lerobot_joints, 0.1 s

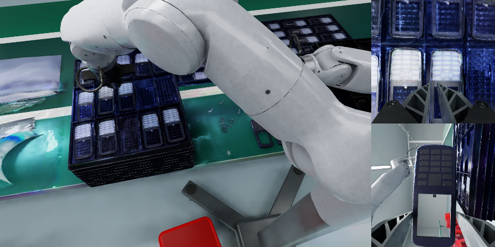R joints -46 -59 20 -104 143 26 -2, 321 194 274, -2 100 0, -1 0 -100, 51. L joints 131 46 -67 -67 -122 31 -37, 417 568 194, 27 1 -96, 4 -100 0, 8. Camera -125 440 762, 55 -9 -83, -17 -99 -1
{"right_j1.pos": -46.0, "right_j2.pos": -58.7, "right_j3.pos": 20.3, "right_j4.pos": -104.1, "right_j5.pos": 142.9, "right_j6.pos": 26.2, "right_j7.pos": -2.5, "right_grip.pos": 61, "left_j1.pos": 131.3, "left_j2.pos": 46.1, "left_j3.pos": -67.2, "left_j4.pos": -66.7, "left_j5.pos": -122.4, "left_j6.pos": 30.8, "left_j7.pos": -36.6, "left_grip.pos": 9}

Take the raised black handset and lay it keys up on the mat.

{"right_j1.pos": -46.0, "right_j2.pos": -58.7, "right_j3.pos": 20.3, "right_j4.pos": -104.1, "right_j5.pos": 142.9, "right_j6.pos": 26.2, "right_j7.pos": -2.5, "right_grip.pos": 44, "left_j1.pos": 132.6, "left_j2.pos": 45.6, "left_j3.pos": -67.7, "left_j4.pos": -65.8, "left_j5.pos": -122.2, "left_j6.pos": 30.6, "left_j7.pos": -36.9, "left_grip.pos": 9}
